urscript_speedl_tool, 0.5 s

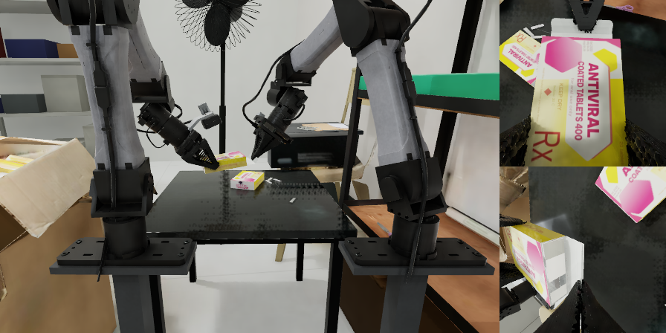R 13 167 733, -57 80 -18, 76 60 23, 2. L -97 175 704, 70 68 21, 30 -1 -95, 71. Camera 280, 0 26 97, 100 1 0

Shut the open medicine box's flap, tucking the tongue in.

speedl(in_tool([-0.004, -0.002, 0.030, -0.30, 0.03, 0.01]), a=5) # right
rq_move(252) # right
speedl(in_tool([-0.001, 0.000, 0.000, 0.00, 0.00, 0.00]), a=5) # left
rq_move(76) # left
